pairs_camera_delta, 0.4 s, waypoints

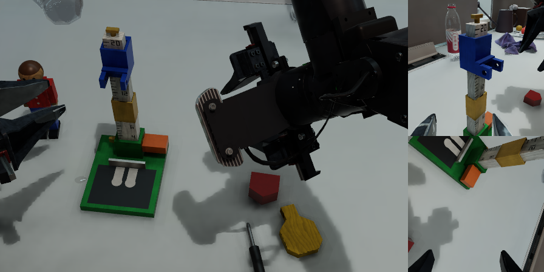R 42 -25 648, -53 14 84, -35 -94 -6, 55. L -180 -41 637, 83 -40 38, 55 64 -53, 43. Camera 623, 0 -63 -77

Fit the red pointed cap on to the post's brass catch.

R: position x=+30 y=+47 z=+26 rotation rx=+2.0 ry=+13.2 rz=-41.1 grip=+1 | L: position x=+0 y=+1 z=+1 rotation rx=+0.3 ry=+0.3 rz=+0.1 grip=+1
